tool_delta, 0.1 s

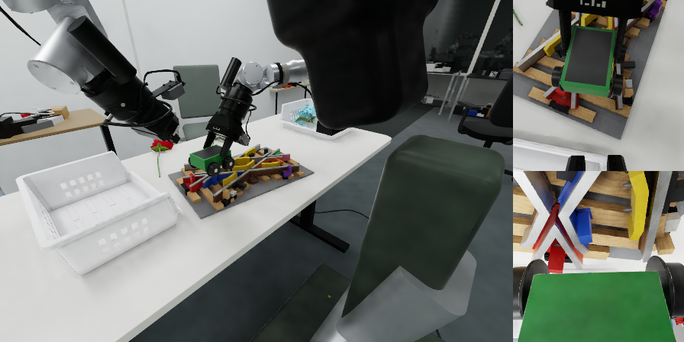R -132 298 686, -40 80 -45, 75 1 -66, 72. L -211 205 548, 33 79 52, 85 0 -53, 16. Camera 447, 0 48 88, 100 0 0

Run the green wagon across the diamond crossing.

R496507511495499495488 L500500500500500500499
